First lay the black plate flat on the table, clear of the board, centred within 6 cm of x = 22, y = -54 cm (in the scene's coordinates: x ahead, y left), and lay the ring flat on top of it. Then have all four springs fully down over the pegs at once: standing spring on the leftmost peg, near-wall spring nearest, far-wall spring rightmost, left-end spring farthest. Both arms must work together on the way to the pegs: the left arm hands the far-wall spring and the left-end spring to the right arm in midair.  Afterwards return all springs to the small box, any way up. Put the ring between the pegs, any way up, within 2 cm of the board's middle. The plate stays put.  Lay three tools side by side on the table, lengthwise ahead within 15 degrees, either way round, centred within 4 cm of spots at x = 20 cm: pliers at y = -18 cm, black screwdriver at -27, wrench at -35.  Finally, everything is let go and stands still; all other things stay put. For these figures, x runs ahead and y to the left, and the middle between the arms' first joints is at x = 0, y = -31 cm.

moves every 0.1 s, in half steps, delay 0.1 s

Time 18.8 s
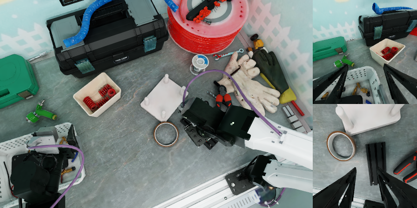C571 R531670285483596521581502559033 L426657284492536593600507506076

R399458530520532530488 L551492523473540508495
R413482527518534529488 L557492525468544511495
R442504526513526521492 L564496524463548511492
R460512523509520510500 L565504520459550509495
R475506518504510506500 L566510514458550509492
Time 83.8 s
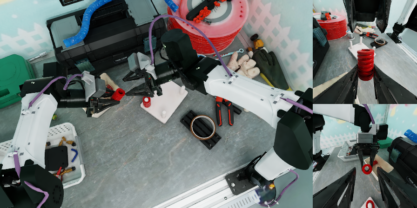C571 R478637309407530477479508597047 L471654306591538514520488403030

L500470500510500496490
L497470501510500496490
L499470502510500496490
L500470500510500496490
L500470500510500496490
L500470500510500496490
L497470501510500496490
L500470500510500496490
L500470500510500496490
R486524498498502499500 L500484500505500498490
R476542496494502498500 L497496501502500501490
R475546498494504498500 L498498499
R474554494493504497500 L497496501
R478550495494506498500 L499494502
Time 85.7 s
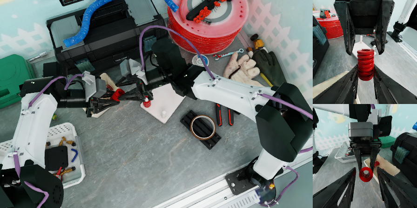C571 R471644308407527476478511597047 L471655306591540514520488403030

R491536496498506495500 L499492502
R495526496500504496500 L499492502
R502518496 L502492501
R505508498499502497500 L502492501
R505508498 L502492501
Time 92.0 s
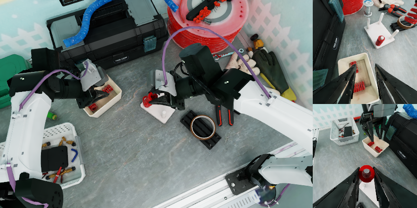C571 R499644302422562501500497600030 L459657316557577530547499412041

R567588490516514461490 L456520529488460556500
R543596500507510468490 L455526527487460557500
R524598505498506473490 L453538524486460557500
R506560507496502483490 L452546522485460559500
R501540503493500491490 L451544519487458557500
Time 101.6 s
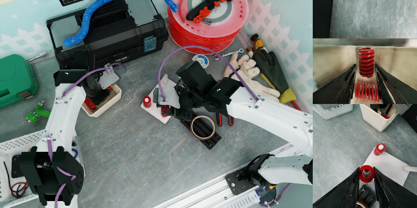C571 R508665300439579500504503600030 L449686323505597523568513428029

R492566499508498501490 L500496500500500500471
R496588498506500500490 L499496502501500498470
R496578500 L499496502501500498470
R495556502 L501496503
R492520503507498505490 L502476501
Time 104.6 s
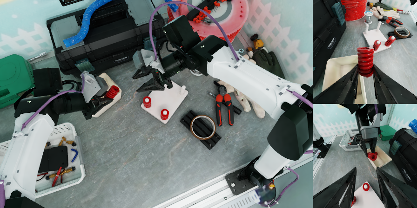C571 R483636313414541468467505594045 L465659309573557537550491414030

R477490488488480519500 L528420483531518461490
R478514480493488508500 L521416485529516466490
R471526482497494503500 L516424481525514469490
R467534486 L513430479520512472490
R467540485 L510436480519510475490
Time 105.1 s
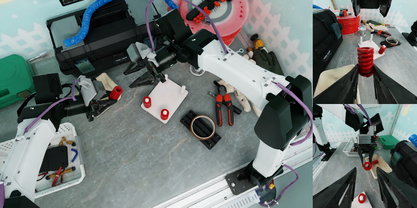C571 R478634313414533462461503592045 L468654307583542536543492410030

R475546488495498496500 L508438480516510476490
R488538493495500496500 L507448483513506484490
R496528494 L503456486511504489490
R500518494496498498500 L502464490509502495490
R503514493 L501470492508502497490
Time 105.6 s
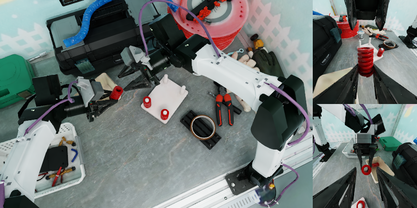C571 R476635312414532461460503591045 L469653307585537536541492409030

R504510491 L500472494507502499490
R504510491 L500472494507502499490
R504510491 L500472494507502499490
R504510491 L500472494507502499490
R504510491 L500470494507502499490
R504510491 L500470494509502499490
R504510491 L500470496509502499490
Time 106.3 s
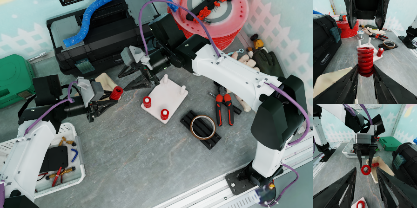C571 R476635312414532461460503591045 L469654307586538535541491409030

R504510491 L502470496509502499490
R504510491 L500470496510502497490
R504510491 L502470496510502497490
R504510491 L502470496510502497490
R504510491 L502470496510502497490
R504510491 L502470496510502497490
R503508493 L502470496510502497490
R502506494 L502470496510502497490
R500502496 L502472496509502499490
R500500496 L502476494507502499490
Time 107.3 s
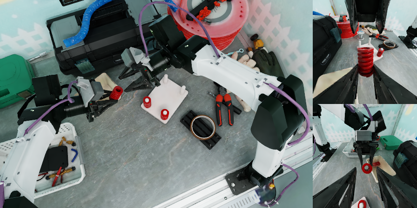C571 R476637311414532460460505591045 L469652307585537536542493409030

R500500496 L502486496
R500500496 L502496496
R500500496
hold
hold
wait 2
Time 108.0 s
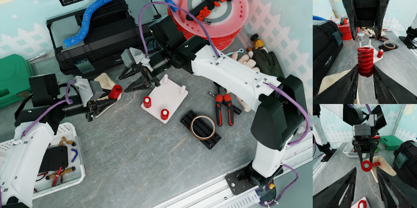C571 R476637311414532460459505591045 L469650307585537537542495409030

hold
hold
hold
hold
hold
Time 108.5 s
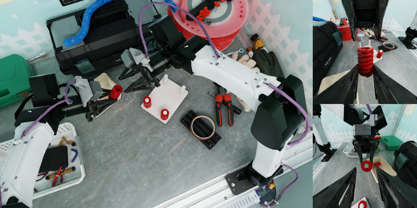C571 R476637310414532460459505591045 L469650307586536536541495409030

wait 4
R484514496
R473526491
R469528492
R467530495
R468530504
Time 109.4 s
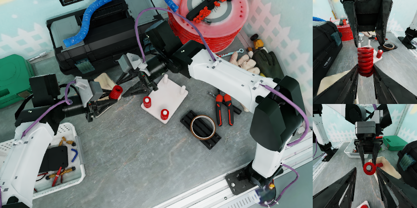C571 R473639307415531457456504590045 L469650306586536536541495409030

R475530509501506498500
R477530510501506498500
R478528511500506496500
R480530511500508496500
R478532511500508496500
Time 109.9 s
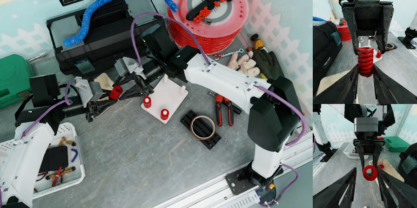C571 R471641306415530457456504590045 L469650306586536536541495409030

R484518513501506498500
R489506515
R491504516
R491504516
R491504516
R491504516
R492502514
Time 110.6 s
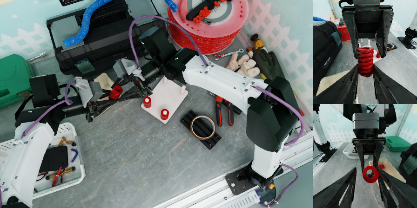C571 R470642305415530457456505590045 L469650306586536536541495409030

R492502514
R493494512
R494490510506502502500
R494488510507502505500
R494490509505502504500
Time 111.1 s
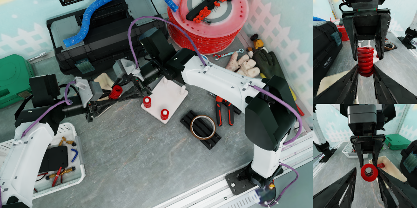C571 R470643306415531458457506590045 L469650306586536536541495409030

R494492509505502504500
R496492509506502502500
R497492507
R497492507
R497492507
R497492507
R497492507
R497492507
R497492507
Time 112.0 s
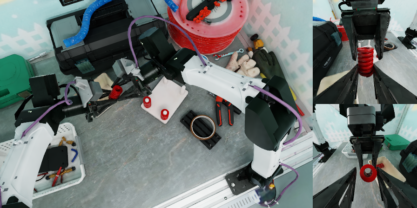C571 R469643306415531458458506591045 L469650306586536536541495409030

R498492506
R498496504
R499496502
R498496504
R499496502
R498496504
R499496502
R498498504
R499498502
R498496504
R499496502
R498496504501500503460
R498498504501500503460
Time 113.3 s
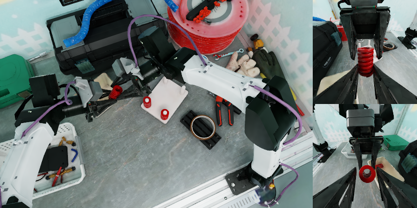C571 R469642307414531459458505591030 L469650306586536536540495409030

R498498504502500501470
R500496500501500503470
R500496500501500503470
R499498502
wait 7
L499500502500500500514
L500500500500500500512
L500500500500500500512
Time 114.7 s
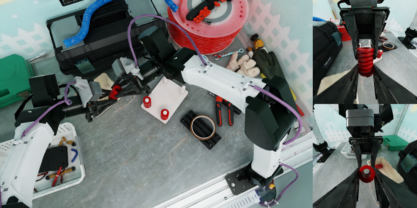C571 R469642307414531459458503591030 L469650306586536536541495409041

R502500496
R504504495
R505506493
R504506495
R504506495
R504504495 L474488489498498499500
R504504495 L447476481496494498500
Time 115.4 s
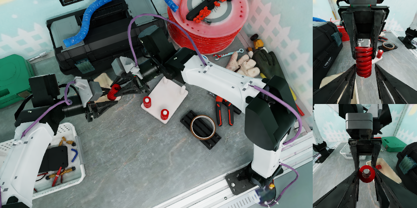C571 R468642308414530460458502591030 L469650306586536536541495409041

R504504495 L438470477496494498500
R530490506500500496490 L454476481493488501500
R554478516500500494490 L483484484490486503500
R575464522503502493490 L505494487487482505500
R573452523504502495490 L509502489487482505500
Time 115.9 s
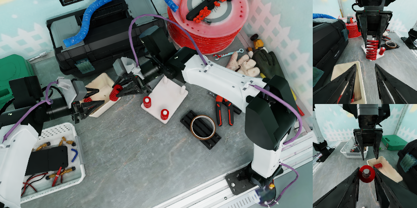C571 R472644309415534460460506591030 L459647305582538543549492413041

R579454519511502494490 L507510494483478506500
R581462509515502489490 L500512500483474506500
R589476504520504482490 L495514502480470507500
R580482505518506483490 L496510500483474506500
R587490510520508478490 L495508502485472505500
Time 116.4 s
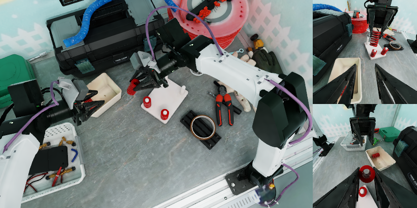C571 R485645315416542466465505593030 L458648306574545550561486422041

R594500508519508473490 L495510502483470504500
R605512506517508468490 L494514500481468505500
R586508501512506475490 L497508501486476503500
R589508499512506475490 L497508501486474503500
R591506498513504473490 L496510500483472504500
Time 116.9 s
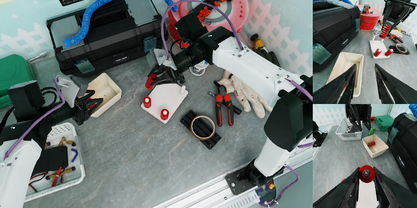C571 R498647319421556475471501596030 L456649307565551557573482434041

R602508498514506471490 L494512500481468505500
R613506503517508470490 L491506501481466505500
R616510502515508467490 L489504500481464505500
R612510500515506467490 L487504499479464504500
R599522506520504472490 L486508498474460505500
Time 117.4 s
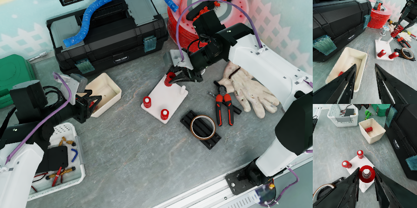C571 R515651324430570487478496597030 L454650308553558562584477450041

R589534508524504478490 L483512500472454506500
R564542502514500482490 L481520503469450507500
R538540502505498487490 L477522508468448509500
R511508500503496497490 L474516511470446509500
R500490489499496502490 L472516510468446511500
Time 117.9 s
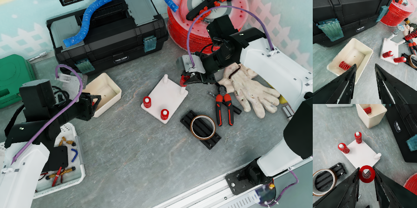C571 R524658325436577493480492598030 L451653308535571562594473477041

R502490486 L471524508466444510500
R503492486496496500490 L472534506464444509500
R503492486496496500490 L472542499461444510500
R502492484496496500490 L471544497461444510500
R503492486496496500490 L471540497463446511500
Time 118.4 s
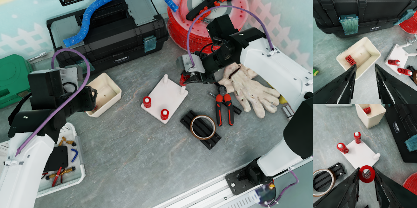C571 R524658326436577493480492598030 L448653311514581556597476510041

R503492486496496500490 L472536495463446511500
R504492484496496500490 L473536493462446513500
R502492484496496500490 L471536491462444513500
R503492486496496500490 L474540485462446515500
R503492486496496500490 L475542481462446515500
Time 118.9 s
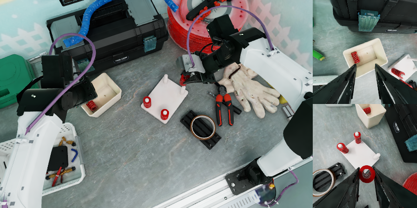C571 R524658326436577493480492598030 L444655313497590544590483541041

R502492484496496500490 L477542478460446514500
R504492484496496500490 L478540474460446514500
R503492486496496500490 L470554473460454514500
R503492486496496500490 L459570468460464514500
R503492486496496500490 L465584469465476512500
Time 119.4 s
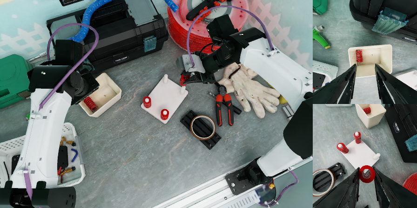C571 R524658326436577493480492598030 L441660315485595526576494565041

R503492486496496500490 L475584472469486511500
R502492484496496500490 L479572478478492511500
R503492486496496500490 L478562485483494510500
R503490488 L480550485485494509500
R499490491 L479552487485494509500
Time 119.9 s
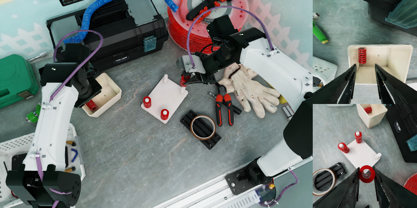C571 R525658325437577492479493598030 L441669313484597517574500568041

R500490494 L480556485484494508500
R500490494 L480552485485496509500
R500490494 L485540485488498508500
R500490494 L491526485489498506500
R500490494 L494518483490500504500
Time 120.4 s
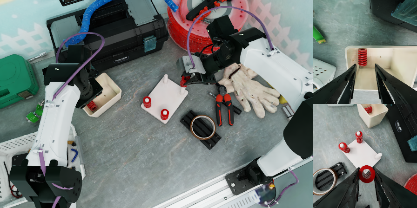C571 R525658325437577492479493597030 L440672313484598514573502568041

R500490494 L496516483490500503500
R498490495 L496516483490500503500
R499490497 L496516483490500504500
R498490499 L496516483490500504500
R497490501 L496516483490500504500
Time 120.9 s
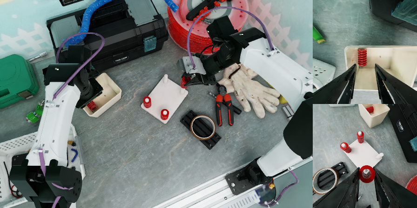C571 R525658323437577490478495597030 L441672313485598514573502568041

R497490503 L496516483490500504500
R497490503 L495516485490500504500
R497490503 L495516485490500504500
R497490503 L495514487491500505500
R497490503 L496514490494500504500
R497490503 L495514491494500504500
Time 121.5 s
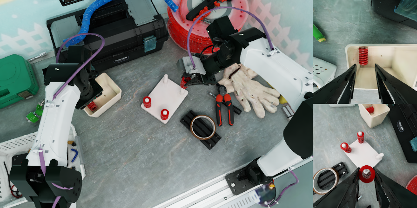C571 R525658323437577490478494597030 L441672312485598512573503568041

R499492502 L495514491494500504500
R499494502 L495514491494500504500
L495514491494500504500
L495514491494500504500
L495514491494500504500
L495514491494500504500
L495514491494500504500
L497512492494500504500
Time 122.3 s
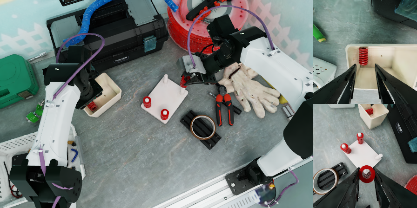C571 R525657324436577490478494597030 L440673312484598512573504568041

L497510492
L500506496
hold
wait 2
R503512497496500498490 L501524503494502500500
R506524496493502497490 L500546504491504501500
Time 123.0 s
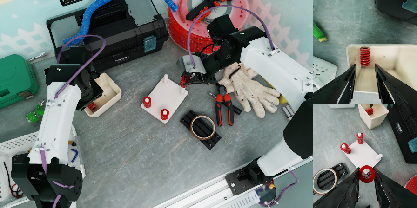C571 R525657324436576490478494597030 L440674311483598510573506568041

R506526496491502496490 L500548506491504501500
R508532497491502496490 L500542506494504500500
R506536496489502495490 L499524508496504500500
R506538496489502495490 L500510511
R506542496487502495490 L500508511
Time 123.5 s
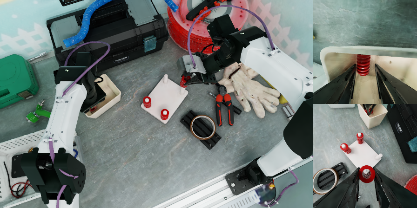C571 R525657324436577490478494597030 L440685310482598501573512567041

R506546496485502494490 L501504509500504500500
R506548496485502494490 L501500509
R506548496485502494490 L501504509
R507546494485502494490 L501496509
R507542494487502495490 L501490509
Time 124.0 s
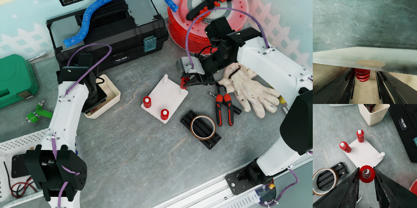C571 R525661324438577487478498598030 L440687310482598500573513567041

R504532495491502496490 L500490506
R503522497493500497490 L501490509
R503520497494500498490 L501490509
R503520497494500498490 L501490509
R503520497494502498490 L501490509
R503520497494502498490 L501490507
R503520497494502498490 L501490509
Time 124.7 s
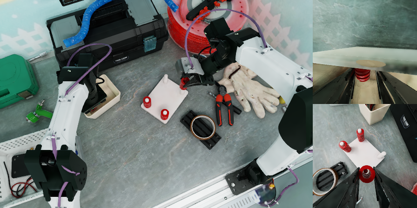C571 R525662324438577487478499598030 L440687310482598500574513566041

R503520497493502497490 L499490508
R503520497493502497490 L500490506
R503520497493502497490 L501490507
R503520497493502497490 L501490507
R503520497493502497490 L499490508
R503518497494502498490 L500490506
R503512497 L499490508
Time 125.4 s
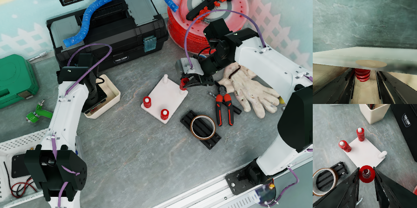C571 R525663324438577485478501598030 L440687310482598500574513566041

R503506497 L501490507
R502506496 L501490509
R502506496 L500490506
R502506496 L500490506
R502506496 L501490507
R502506496 L501490507
R502506496 L501490507
R502504496 L499490508
L499490508
L501490507
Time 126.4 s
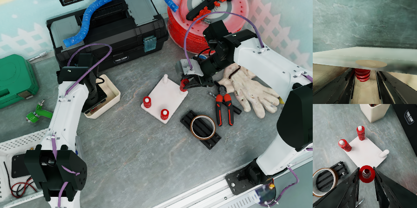C571 R525665324439577485478502598030 L440687310482598500574514566041

L500490506
L500490506
R496518498504498502490 L500490506504500500460
R492538499507496503490 L500490506504500500460
R492562499507496503490 L501490507503500499471
R491574501506496500490 L501490507503500499470
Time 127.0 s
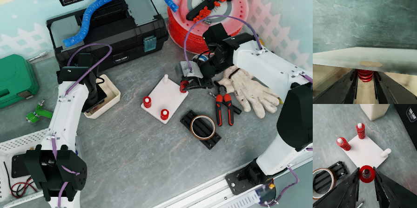C571 R525669323438577485478501598030 L440687310482598500574514566030

R490562504 L501490507503500499470
R491550507 L502490505
R492522510 L502472505504500500490
R494502509 L502454505507500499490
R496502505503498499516 L508428507512500498490
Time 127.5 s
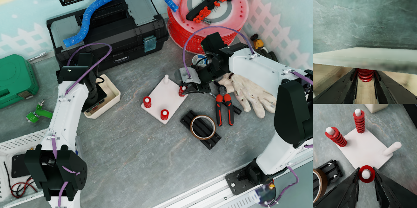C571 R525676323438577486478500598030 L440686310482598500574513566030

R494502504503498499516 L513404510518500499490
R494502504503498499516 L516396509520500499490
R492502503 L513378510530500501490
R495502502 L514356514540498501490
R495502502 L512352518544498503490
